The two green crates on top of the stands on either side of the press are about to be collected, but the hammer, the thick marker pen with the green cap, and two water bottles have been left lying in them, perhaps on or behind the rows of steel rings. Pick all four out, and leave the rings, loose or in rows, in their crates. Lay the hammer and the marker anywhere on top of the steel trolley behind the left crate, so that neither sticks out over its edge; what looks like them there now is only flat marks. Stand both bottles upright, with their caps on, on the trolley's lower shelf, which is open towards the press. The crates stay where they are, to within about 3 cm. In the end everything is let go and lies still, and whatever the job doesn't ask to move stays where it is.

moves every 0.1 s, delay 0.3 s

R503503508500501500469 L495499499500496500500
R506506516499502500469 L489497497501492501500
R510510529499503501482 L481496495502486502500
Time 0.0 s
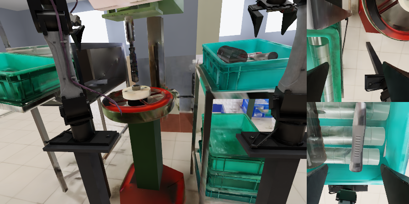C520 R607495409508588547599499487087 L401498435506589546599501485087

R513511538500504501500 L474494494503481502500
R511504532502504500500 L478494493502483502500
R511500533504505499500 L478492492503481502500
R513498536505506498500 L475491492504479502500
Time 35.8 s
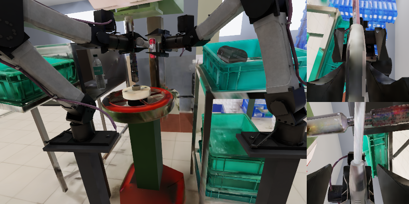C520 R490493449415502553496600491075 L491497437560514579509401510030

R520503487501500498500 L498476498507500498490
R530504479501500497500 L491477499507500498490
R538510477499500494500 L484476501508501498490
R540514477498500493500 L479474501508501498490
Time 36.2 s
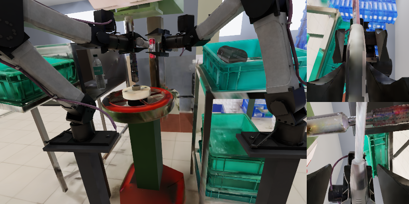C520 R491490447415500553495600493075 L490497437560515579510401511030

R540518478498500487500 L483473490509505501490
R540524481498500482500 L490472476509511504490
R539524483500500480500 L495465467511515505490
R540522483502500478500 L493457461515515508490
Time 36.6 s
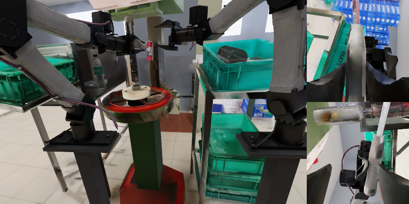C520 R503485441416498555495600495075 L486500438558519579511402515030

R540523483502500476500 L490450459518515510490
R534520486503499479500 L490445463521513509490
R534512488506499479500 L485445467522511511490
R536506488507499478500 L481451468521509513490
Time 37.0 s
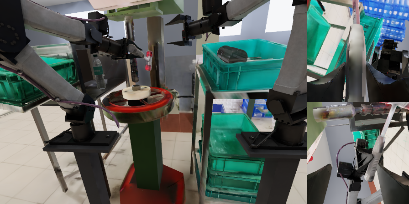C520 R516485436420514558511599491075 L482506429562534570524406524030

R532503489507498480500 L482456474520508512490
R533500489508498479512 L480458479522507513490
R536504488506498478512 L477459481522506515490
R533506490506498480507 L479461483521505513490
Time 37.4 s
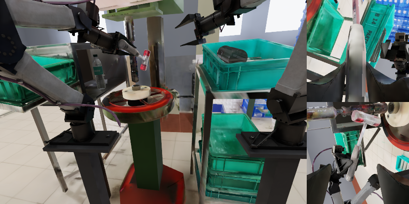C520 R528487432426529560529595490075 L476503419562542566540410520030

R535504491506498479500 L479461488522505514490
R538506489505498477500 L477462490521505515490
R535507492504499479500 L480465492519505514490
R537507491505498478500 L479466497520505515490
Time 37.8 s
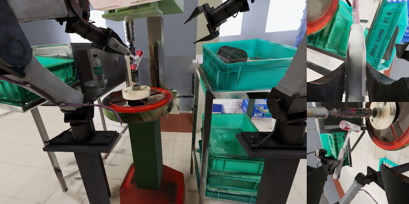C520 R539485428432539562545589493086 L467501414555550567554417517030

R540510489503498477500 L477466499520504516490
R536511491502498479500 L480468500519504515490
R537511491502498478500 L478468505518504516490
R540514489501498477500 L475468507518504518490
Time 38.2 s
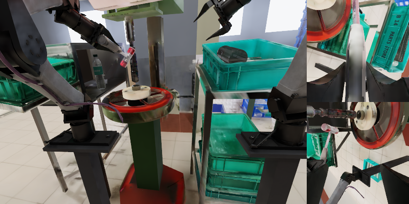C520 R550484424441550564560580493086 L458498412545553571566426513030

R536514490500497479500 L478468508517504516490
R538516490499497478500 L476467511518504518490
R540519489498496478500 L474467514518503519490
R538520490497497480500 L476467513517503518490
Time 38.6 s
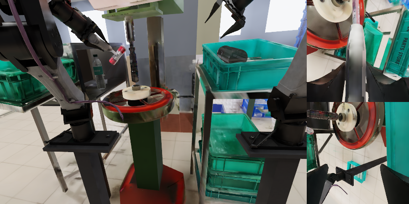C520 R561484421452558566573568493086 L448496414534556575577437512030

R537523490497496480500 L474465515517502518490
R536525489496496480500 L470462518518501519490
R536527488495496480500 L468462519517501519490
R530527488493496483500 L468459520517500519490
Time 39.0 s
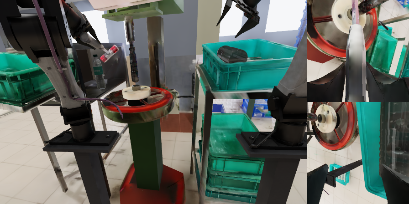C520 R572487418464565567584554492086 L438494418524557579586450510030

R524528489492496486500 L469456521517500519490
R521530489491496489500 L468454522518500519490
R516529490491496492500 L477459515516500516490
R510527490490496495500 L478458515515500515490
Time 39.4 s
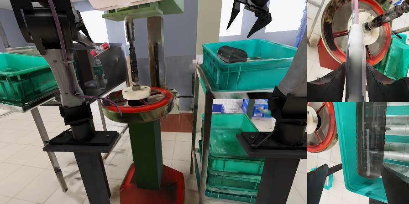C520 R583489416477569568592538493086 L425489425512554583593464510030

R504525492490496497500 L477454516515499514490
R502523492491497498500 L471448521517498515490
R502523493491497499500 L477454514516498513490
R501523493491497499500 L472453517516497514490
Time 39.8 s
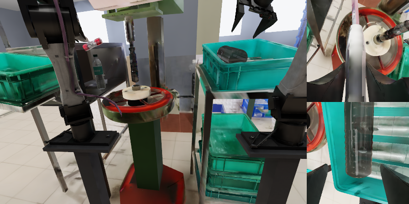C520 R586491415480571568595532494086 L416483431504550586596475510030

R501523493491497499500 L464450522516494516490
R501523493491497499500 L455445528517491518490
R501523493491497499500 L457453521515489517490
R501522493491497500500 L455460520511487516490
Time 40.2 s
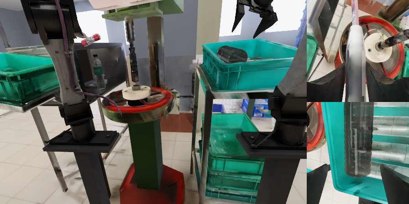C520 R586491415480571568595532494086 L414478437507545589597476505030

R501522493491497500500 L465465520509490513490
R501522493491497500500 L472458526511494512490
R501522493491498499500 L481458518512497511490
R501522493491498499500 L484457519512497511490
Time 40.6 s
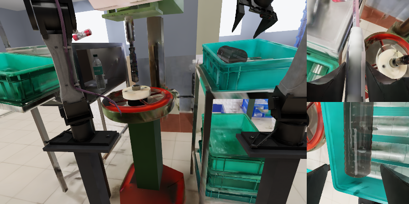C520 R586491415481571568595532494086 L401473445492541591598486514031

R501519495492498499500 L485456524512498511490
R501517495493498500500 L482454532512497512490
R500516495493498500500 L487459522511498510490
R500516495493498500500 L486464522510497509490
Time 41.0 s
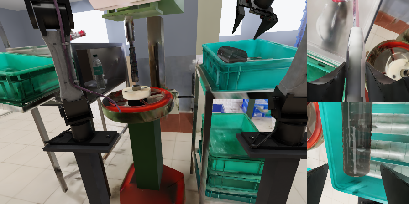C520 R587492415481572566595531494086 L392472453485540590597491521031

R500516495493498500500 L485463525510497509490
R500516496493498500500 L484462532510496510490
R500516496493498500500 L489464523510497509490
R500516496493498500500 L489470522509497508490
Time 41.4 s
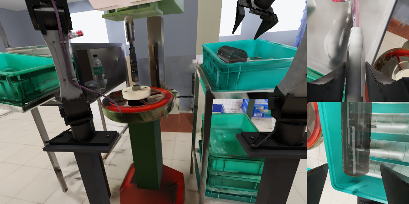C520 R587493415481573566595531494086 L386471463480540590597495524031

R500516496493498500500 L488471524509497508490
R500516496493498500500 L486472530509497508490
R501513498495498500500 L490472522508498508490
R501509500496499500500 L493481518506499506490
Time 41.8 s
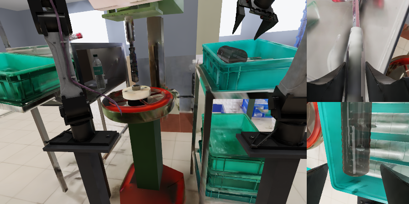C520 R587493414481573566595531494086 L380473474476540588596498527031

R501505500 L495484515505499505490
R500503500 L495483515506500505490
R500502500 L496482511506500505490
R500502500 L497488509504500504490
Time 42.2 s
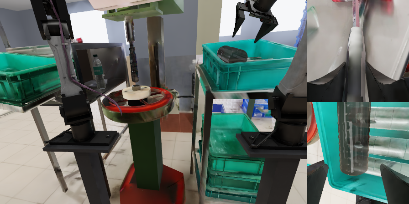C520 R587496414480576562595530494086 L377478482473543586596500530031

R500502500 L497492509503500503490
R500502500 L497495509503500503490
R500502500 L497495508503500502490
L497498507
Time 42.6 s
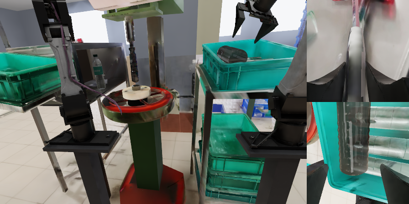C520 R587496414480576562595530494086 L376479486473543586595502530030

L497501508502501501490
L497504507
L498505507501500501490
L498508506
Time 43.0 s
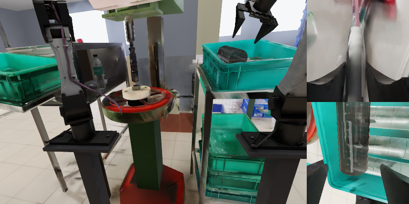C520 R587496414480576561595530494086 L375480487472543586595502530030

L499506505500500500490
L499503502
L499498501
L500498501
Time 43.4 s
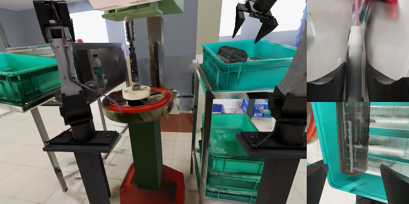C520 R587496414480576561595530493086 L375483488472544586595503530030

L499498501
L500498501
L500499501
L499498501
L499499501
L500498501
L500498501
L499498501
L499498501
L499498501
L499498501
L500498501
L499498501
L499498501
L499498501
L499498501
L499498501
L499498501
L499498501
L500498501
L500499501
L500498501
L500499501501500500530
L500499501501501500530
L500500501501500500524
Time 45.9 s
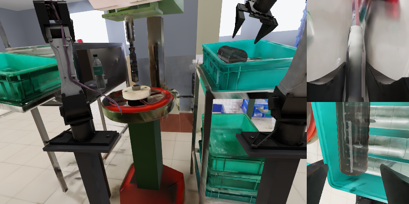C520 R587496414480576561595530493086 L375483488472544586595503530030

hold
L500502499
L501502499
L501501499
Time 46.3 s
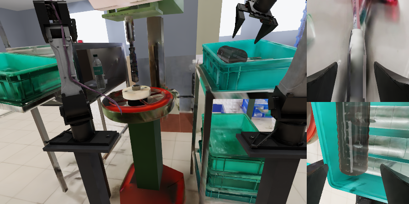C520 R587496414480576561595530493086 L374482489472542586595503530059

L502492494
L503483490
L499467481503498499500
L494457475506495499500
L485468470506491497500
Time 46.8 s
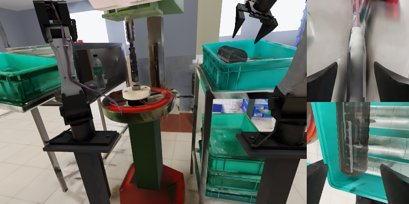C520 R587496414480576561595530493086 L375482488472544585595503530059

L472481467505486496500
L467491463503483494500
L478491470503487495500
L478490468504487496490
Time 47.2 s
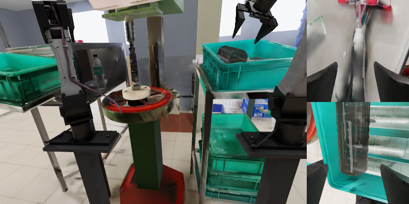C520 R587496414480576561595530493086 L373471480468541586594500535059

L476495465504486496490
L470499459503483495494
L478498468503486496500
L479499469503486497500
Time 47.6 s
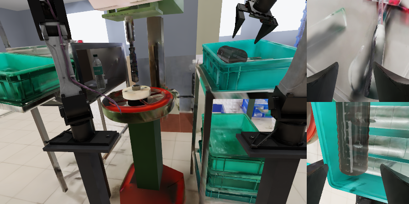C520 R587496414480576561595530493086 L366471472459541582588495547050

L477503467504485496500
L471506459504483495500
L478502467503486497500
L479503468503486497500
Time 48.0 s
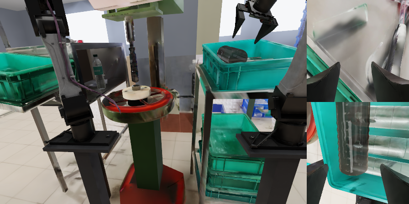C520 R587496414480576561595530493086 L360472464451541577582491557050

L478506467504485497500
L471511460504482496500
L479506468503486497500
L480509471503486497500
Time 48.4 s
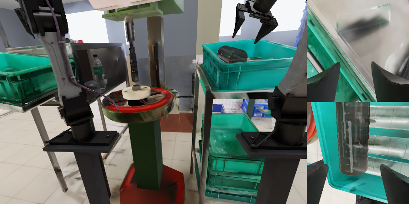C520 R587496414480576561595530493086 L351476454441541570571486568050

L479513472504485497500
L474519466504482496500
L473525469503481496500
L474528473503480496500
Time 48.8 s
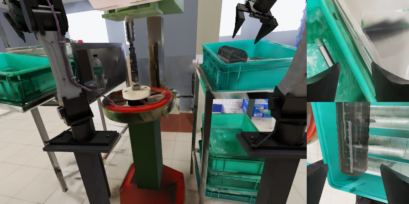C520 R587496414480576561595530493086 L345480447434541563562482576050

L475531476503480496500
L482521479502485497500
L483521483502485497500
L483521489503486498500
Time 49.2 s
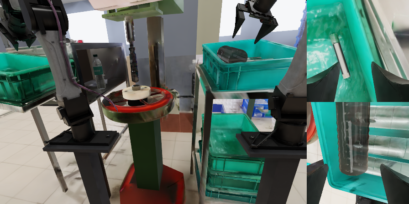C520 R587496414480576561595530493086 L336491440425542551546477586050

L483527492502485498500
L485530493501487497500
L487529494499489496500
L489527495499490496500
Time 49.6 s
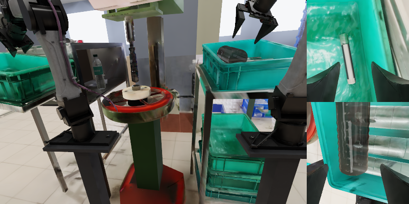C520 R587496414480577561595530493086 L332495438420541544536474589050

L491523498499492497500
L493521499499493497500
L495520500499495497500
L496520501499495498500
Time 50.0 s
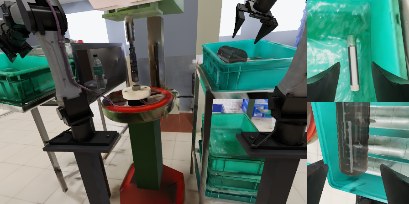C520 R587496414480577561595530493086 L328501437416541536526472592050

L496520501499495498500
L497520502499495498500
L497518500498496497500
L498515499498497497500
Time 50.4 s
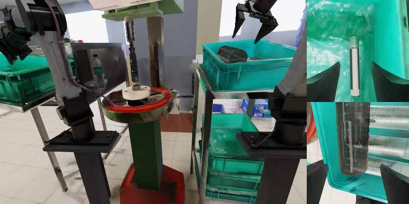C520 R587496414480577561595530493086 L327503437415541533522471593050

L499512498498498498500
L499510498
L500510498
L500510498
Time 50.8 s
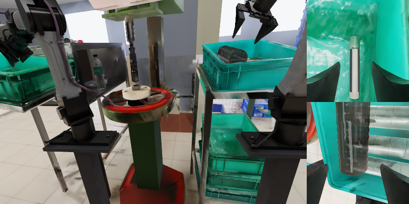C520 R587496414480577561595530493086 L326505438415542531520471594050

L500510498
L500510498
L500510498
L500510499
L500508500
L500506500
L500504500
L500503500
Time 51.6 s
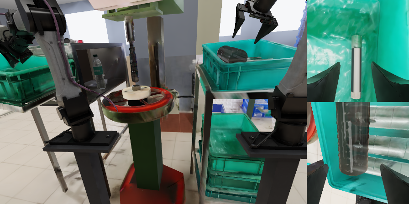C520 R587496414480577561595530493086 L326507437415543530519472594050

L500502500
L500503500
L500503500
L500503500
L500502500
L500502500
L500502500
L500502500
L500502500
L500502500
L500502500
R498506505498499500500 L500507502500500501500
R497511511495498501500 L500511504501499503500
R495522519490497501500 L501518506501499505500
R491528525487496501500 L502522507501498506500
R489527522488495501500 L502522505499499502500
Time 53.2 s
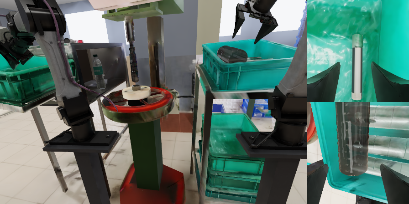C520 R587497414480577560595530493086 L326509437414542530519472594050

R490521518491496500500 L501520504498500498500
R492511513496498500500 L498515504499501497500
R493506511498498500500 L499513505499501497500
R494505511498499500500 L499512506500502496500
